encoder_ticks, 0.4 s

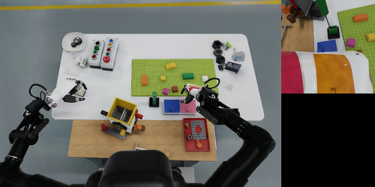R joints 81 -43 -12 83 -40 4 -26, 479 -216 138, -2 71 -70, 98 -11 -14, 45, tips -72 106 182, -80 177 201, -69 120 145, -87 120 134, -108 124 127. L joints -32 59 -51 -82 80 -13 -16, 453 263 227, -6 -83 -56, 99 -12 6, 44, tips -1 135 172, 3 202 183, 17 144 132, 32 153 122, 53 161 116. Camera 19 -29 1207, 41 2 -91, 2 -100 -2
2974,1555,1913,2989,1589,2097,1755,45,-72,106,182,-80,177,201,-69,120,145,-87,120,134,-108,124,127,1689,2720,1469,1111,2962,1901,1863,44,-1,135,172,3,202,183,17,144,132,32,153,122,53,161,116

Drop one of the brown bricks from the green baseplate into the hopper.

2971,1607,1863,2887,1481,2100,1769,52,-72,106,182,-80,177,201,-69,120,145,-87,120,134,-108,124,127,1689,2720,1469,1111,2962,1901,1863,50,-1,136,172,4,201,183,17,144,132,32,153,122,53,161,116
